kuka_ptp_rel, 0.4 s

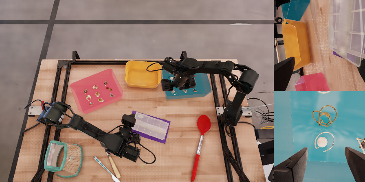R joints -34 104 64 -48 -1 47, 175 -200 45, 0 4 -100, 15 -99 -4, 47. L joints -23 124 81 -44 -59 1, -20 40 84, 78 -37 -50, -47 18 -86, 80. Camera -294 14 1052, 41 0 -91, 0 -100 0

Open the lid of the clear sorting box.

R: GRIP(45.7)
L: PTP_REL {A1 1.66, A2 9.55, A3 16.37, A4 -3.90, A5 0.73, A6 3.01}
